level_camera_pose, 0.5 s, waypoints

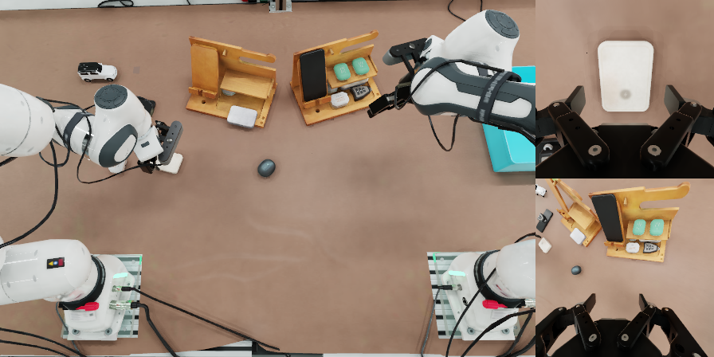R 280 828 467, -32 95 8, 87 26 42, 88. L -356 997 413, 0 100 1, -29 1 -96, 87. Camera 1045, -3 95 32, 100 3 0
R570707367468595508587526542088 L411749353500600501471501404087

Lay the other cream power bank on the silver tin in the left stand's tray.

L411754353499600500472500404088
